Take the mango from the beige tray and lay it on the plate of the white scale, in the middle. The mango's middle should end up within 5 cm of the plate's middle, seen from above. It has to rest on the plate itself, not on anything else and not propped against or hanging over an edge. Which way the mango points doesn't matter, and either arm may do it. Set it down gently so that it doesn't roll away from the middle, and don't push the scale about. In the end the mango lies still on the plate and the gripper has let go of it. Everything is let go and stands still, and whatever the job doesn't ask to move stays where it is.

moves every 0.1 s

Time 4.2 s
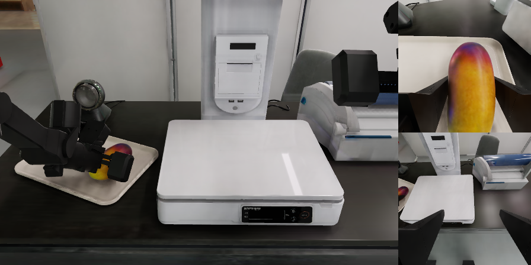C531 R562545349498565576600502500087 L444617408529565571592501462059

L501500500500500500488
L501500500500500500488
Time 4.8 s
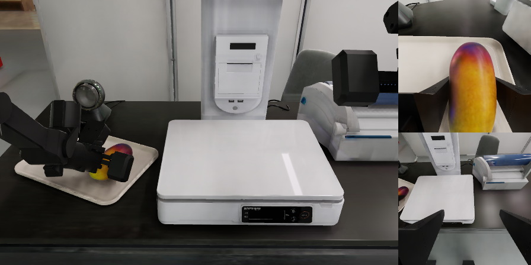C531 R562545349498565576600502500087 L444617408529565571592501462054

L500495500500500500494
L500490500500500500504
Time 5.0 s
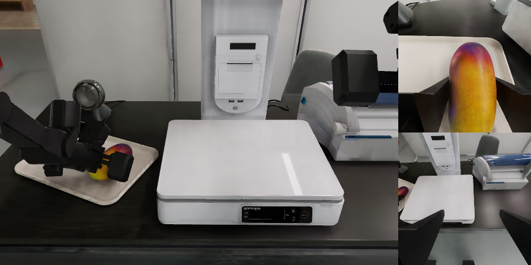C531 R562545349498565576600502500087 L444617408529565571592501462054

L500483500
L500477501
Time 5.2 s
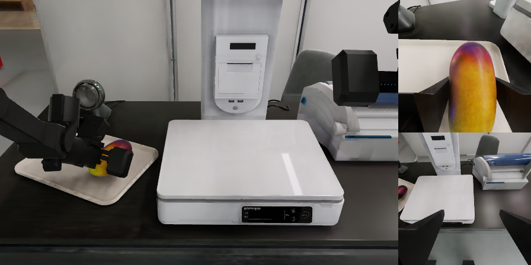C531 R562545349498565576600502500087 L444614408529565571592501462054

L500480500
L500485500
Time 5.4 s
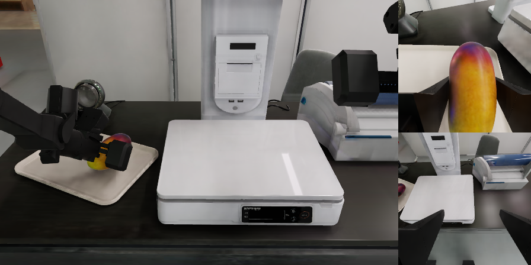C531 R562545349498565576600502500087 L444609408529565571592501462054

L500491500
L501495501
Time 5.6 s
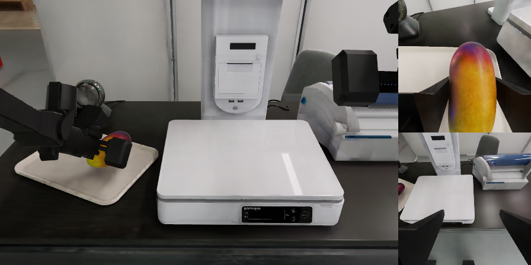C531 R562545349498565576600502500087 L444608408529565571592501462054

L500498501
hold
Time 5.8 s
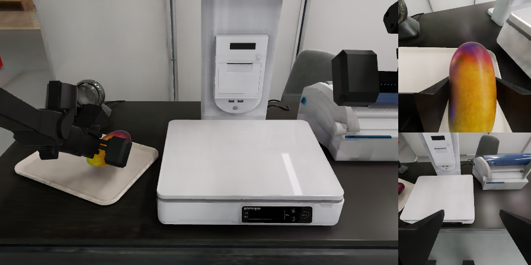C531 R562545349498565576600502500087 L444607408529565571592501462054

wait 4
L500496500
L500492500
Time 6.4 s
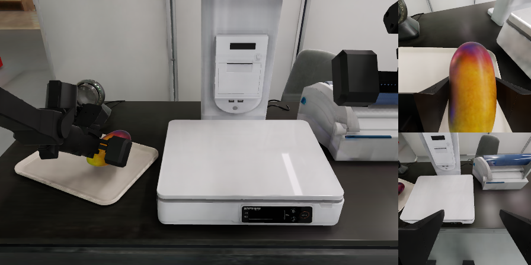C531 R562545349498565576600502500087 L444607408529565571592501462054

L506476499
L512460498
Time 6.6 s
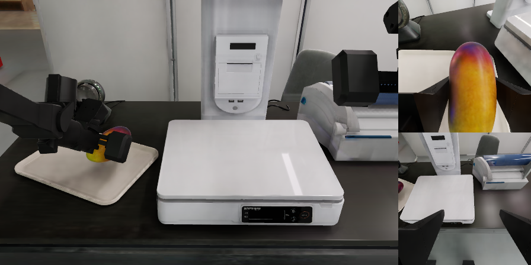C531 R562545349498565576600502500087 L446602408529565570592501462054

L535454494500502500500
L554461491500503500500
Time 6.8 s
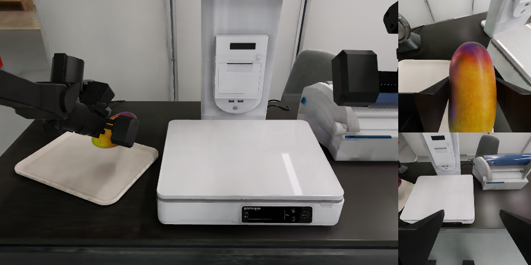C531 R562545349498565576600502500087 L453593407530565570592501460054

L569471488500505499500
L571477488500505499500
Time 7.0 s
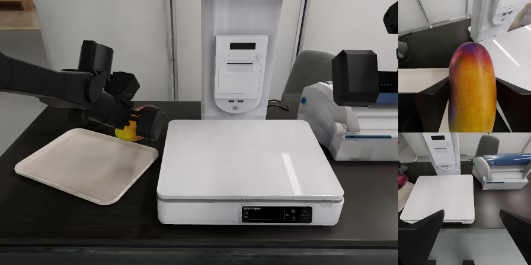C531 R562545349498565576600502500087 L468587406533565569590501457054

L572483488500505499500
L572487488500505500500
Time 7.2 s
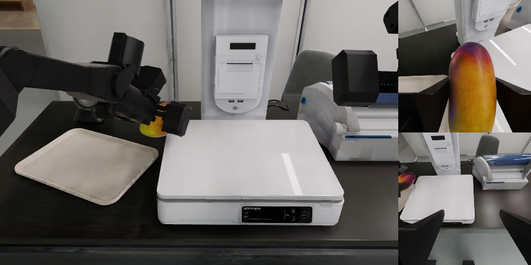C531 R562545349498565576600502500087 L483584404535565568588500453054

L572492488500505500500
L570495488500505500500
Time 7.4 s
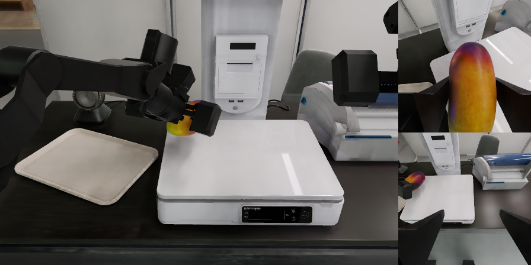C531 R562545349498565576600502500087 L497582402538565566587501450054

L565499488500504499500
L561502490500504499500
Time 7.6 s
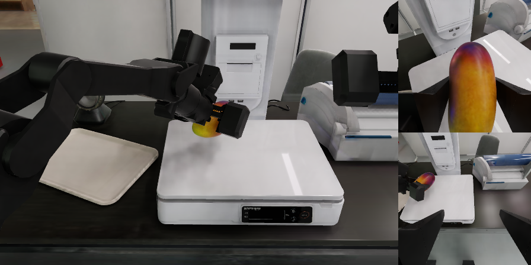C531 R562545349498565576600502500087 L508582400540564565585500448054

L549512492
L538517494
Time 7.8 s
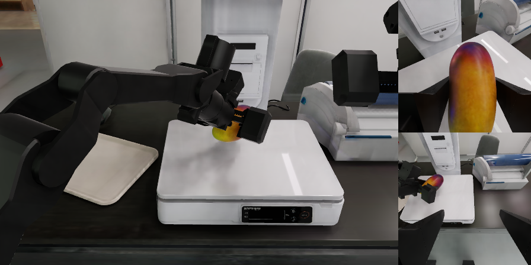C531 R562545349498565576600502500087 L520585398541564564584500446054

L521523497
L511524498
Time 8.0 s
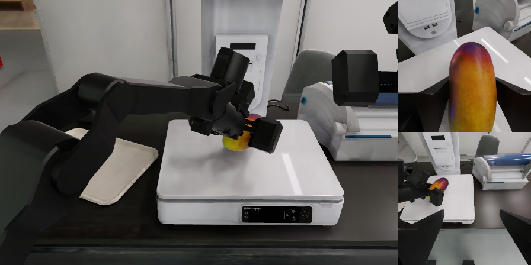C531 R562545349498565576600502500087 L524589398541564564584500446054

L502518501
L500513500
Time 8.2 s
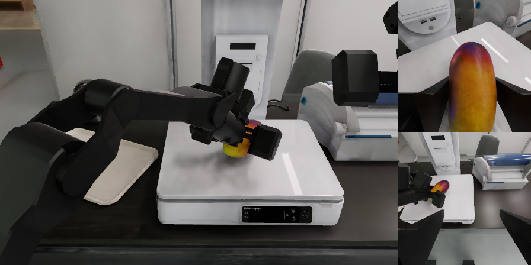C531 R562545349498565576600502500087 L524593398541564565584500446054

L500506500
L500504500
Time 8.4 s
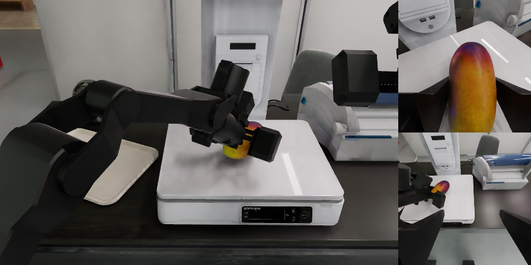C531 R562545349498565576600502500087 L524594398541564565584500446054

L500501500
L500502500
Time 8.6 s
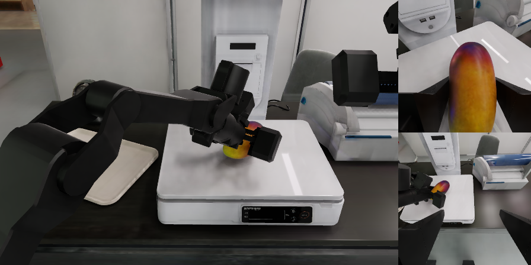C531 R562545349498565576600502500087 L524594398541564565584500446054

hold
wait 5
L500500500500500500533
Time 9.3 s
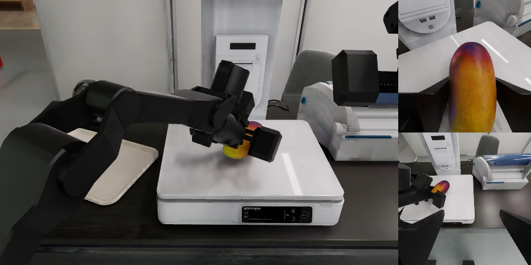C531 R562545349498565576600502500087 L524594398541564565584500446059

L500500500500500500533
L500501499500500501522
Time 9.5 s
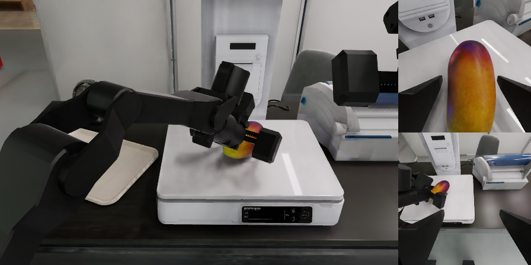C531 R562545349498565576600502500087 L524595398541564565584500446086

hold
hold
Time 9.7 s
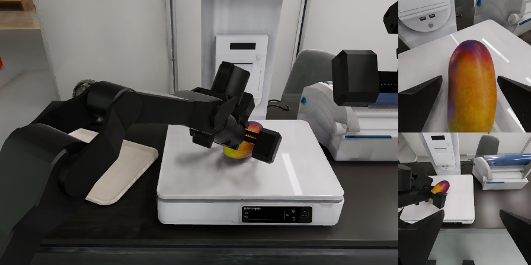C531 R562545349498565576600502500087 L524595398540565565585501447086

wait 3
L499498499
L499495498
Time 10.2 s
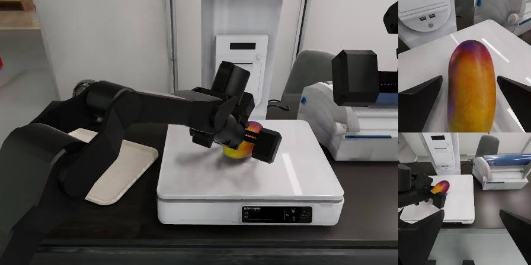C531 R562545349498565576600502500087 L524594397540565565585501447086

L495485494
L492476489
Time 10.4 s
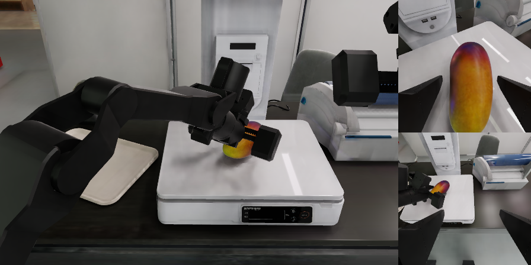C531 R562545349498565576600502500087 L523591396540565565585501447086

L489466484
L487460483
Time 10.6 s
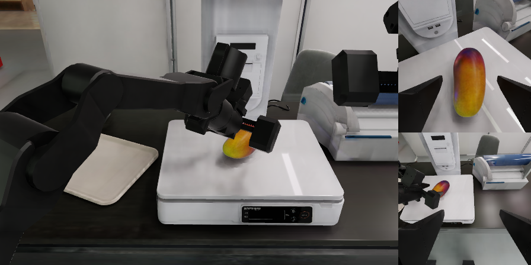C531 R562545349498565576600502500087 L521584393540565565585501447086

L489463483
L490469486
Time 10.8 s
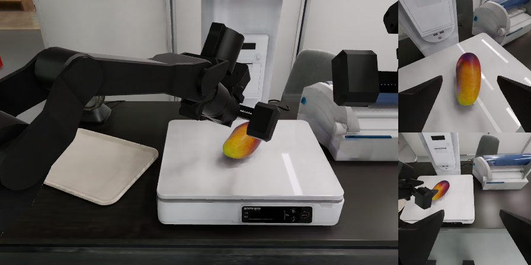C531 R562545349498565576600502500087 L519576390540564565585501447086

L494481492
L497490495
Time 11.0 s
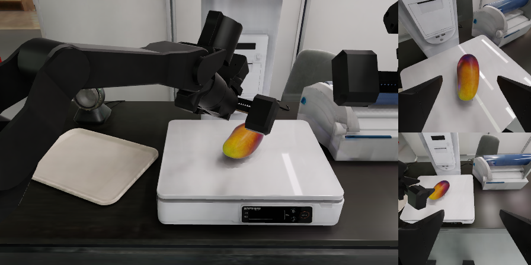C531 R562545349498565576600502500087 L518573388540564565585501447086

L499497498
hold
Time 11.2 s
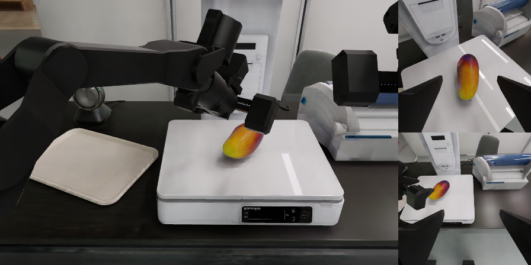C531 R562545349498565576600502500087 L518572388540564565585501447086

hold
hold
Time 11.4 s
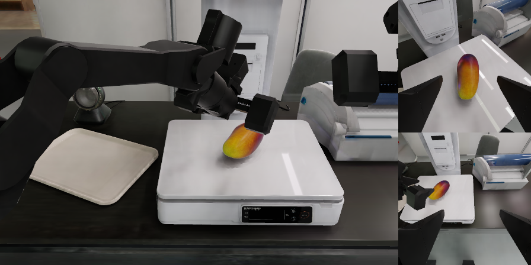C531 R562545349498565576600502500087 L518572388540565565585501447086

hold
hold
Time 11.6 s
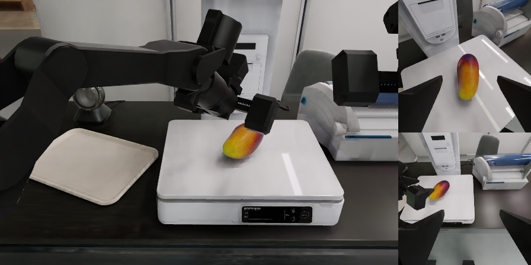C531 R562545349498565576600502500087 L518572388540564565585501447086

hold
hold
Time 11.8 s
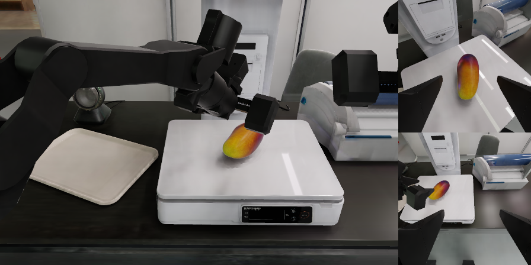C531 R562545349498565576600502500087 L518572388540564565585501447086

hold
hold
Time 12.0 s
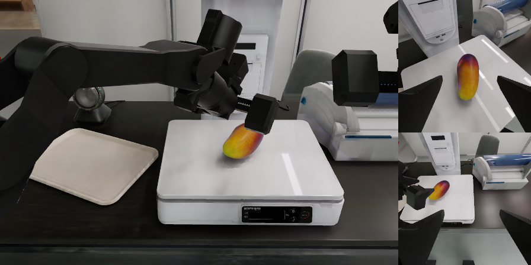C531 R562545349498565576600502500087 L518572388540564565585501447086

hold
hold
